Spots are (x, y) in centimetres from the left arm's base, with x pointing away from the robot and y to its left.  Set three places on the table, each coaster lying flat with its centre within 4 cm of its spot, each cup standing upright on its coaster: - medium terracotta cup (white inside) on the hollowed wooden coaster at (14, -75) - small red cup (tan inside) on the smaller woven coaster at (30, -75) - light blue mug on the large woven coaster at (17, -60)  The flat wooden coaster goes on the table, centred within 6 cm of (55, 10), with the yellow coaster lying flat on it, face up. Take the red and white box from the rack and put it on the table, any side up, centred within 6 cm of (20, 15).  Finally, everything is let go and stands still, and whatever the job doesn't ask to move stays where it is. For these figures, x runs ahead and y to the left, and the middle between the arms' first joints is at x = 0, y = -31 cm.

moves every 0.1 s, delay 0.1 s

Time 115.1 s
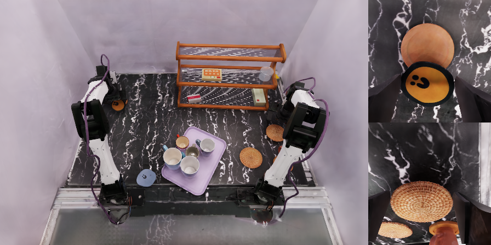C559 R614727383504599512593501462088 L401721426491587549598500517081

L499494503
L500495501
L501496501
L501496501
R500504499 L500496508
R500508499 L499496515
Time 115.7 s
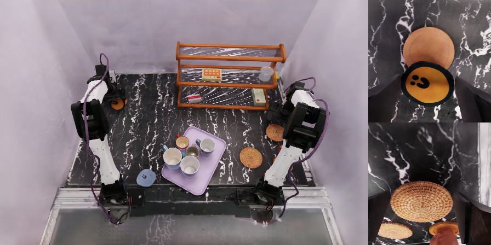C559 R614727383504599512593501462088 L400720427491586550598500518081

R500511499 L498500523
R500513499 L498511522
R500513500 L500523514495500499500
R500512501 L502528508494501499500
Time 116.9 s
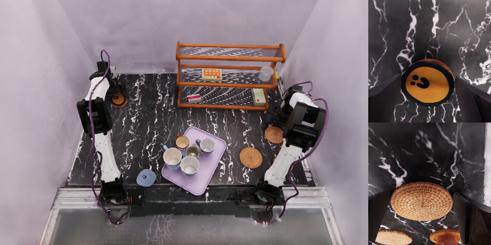C559 R614732383504599512592501461088 L398724439491585552598500518081

R500505500 L504512497497501499500
R501505502 L504512497497501499500
R502505505 L504512496497501499500
R503494507 L504511497497501500514
R505483510 L504509497498501500510
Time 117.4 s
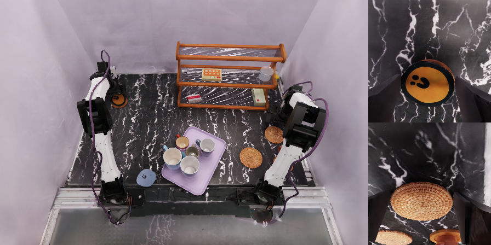C559 R614732383504599512592501461088 L398725439491585552598500518081

R499471505501495500500 L504509497498501500508
R491459496502491500500 L504510497
R489464491501491501500 L504510496
R479463483502488501500 L504510498
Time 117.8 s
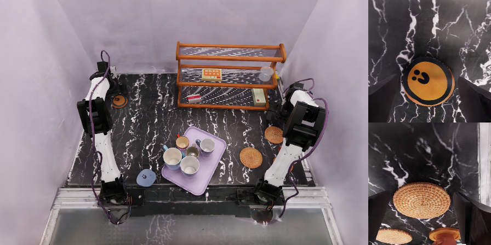C559 R615729384505599513593500463088 L398725440491585553598500518090

R472466477503486501500 L504510499497501499500
R463470470503483502500 L503510500497501499500
R467476476502485502500 L504510500497501499500
R467477479503485502495 L504505498496501499500
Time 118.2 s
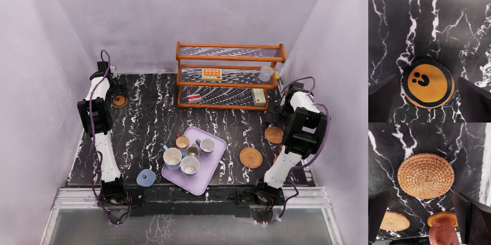C559 R609722377504599514596500471088 L397725441490584553598500518090

R466480478503485502495 L504499498496501499500
R460481472503483503490 L504495499496501499500
R467481480503485503490 L504498497496501499500
R466480481504485503490 L505497495495501499500
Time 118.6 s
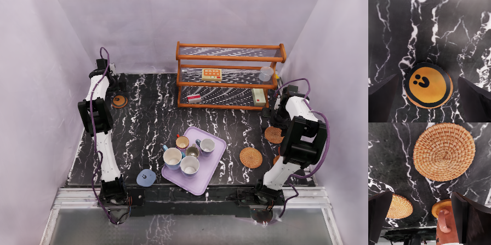C559 R600718370502599516598501482080 L397722443490583554598500518090

R464482479503485503490 L505495494494501499500
R457484471502483503490 L505490496494501499500
R465484478502485503490 L505494494495501499500
R466483479502486503490 L507495485494501499500
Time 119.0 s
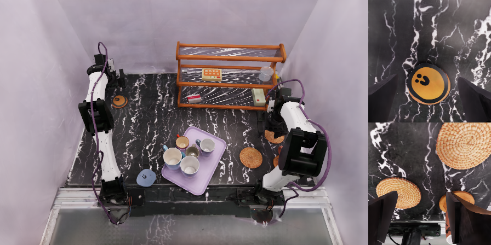C559 R591714364499598519600502494065 L396715445490583556598500518090

R464485477502486503490 L509497476492501498500
R457487471501484503490 L509489473493501499500
R464487476501486503490 L509485476495501499500
R465486477501487503490 L508479476
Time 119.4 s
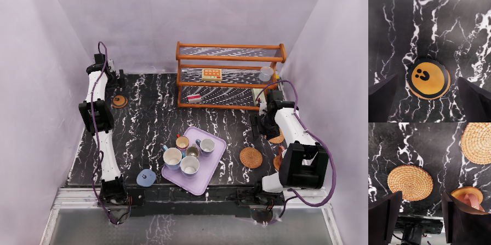C559 R581711359496598522600502507052 L397716442491585551598500518090

R464488477500488503490 L508477477
R458488472500487503490 L509479475
R466489476500490503490 L507482483
R468488476500491503490 L506485490
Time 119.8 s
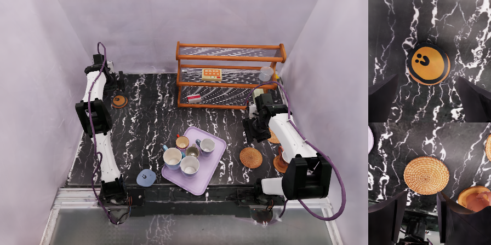C559 R572708355493597523598503519039 L398714436491587549598500518090

R466490476499491502490 L504488495
R459490473499489502493 L504492495
R468491476499491502500 L505492494
R471490478500493501500 L505492494
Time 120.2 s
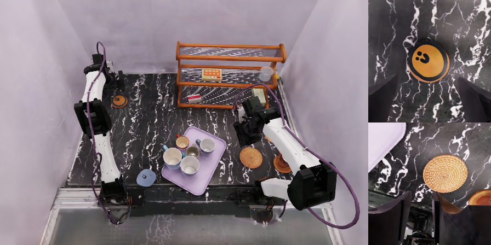C559 R559705349487596523594504534026 L398712435491586550598500518090

R470490478500492501500 L505492494
R462489477501489500500 L505492494
R470489481501491501500 L505492494
R471486485502493501500 L504492495
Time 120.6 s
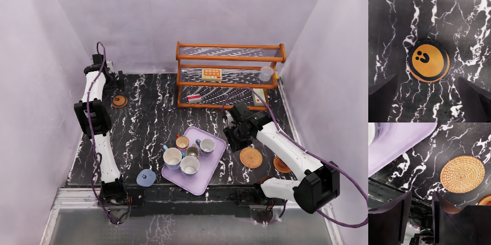C559 R549704343484596521589505545026 L398712435491586550598500518090

R468483487503493502500 L504492497
R460480486504491502500 L502494499
R466483489503492502500
R467485491503493501500 L501503500
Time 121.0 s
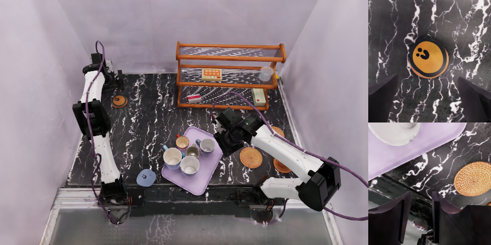C559 R540702339482596521585504552026 L399709434491586551598500518090

R466486492503493501500 L501504500
R458484490504490502500 L501504500
R465485492503492503500 L501504500
R465485494503492503500 L501504500
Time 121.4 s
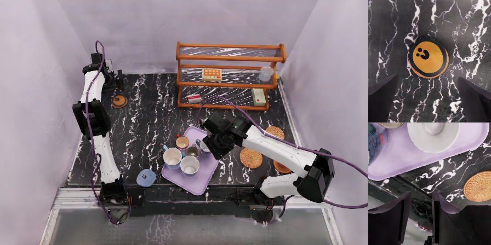C559 R528700334480596520578503562026 L399709434491585551598500518090

R462484495504492503500 L501504500
R453483494505489504500 L500504500
R461485493504490504500 L500504500
R461486495504491504500 L500504500
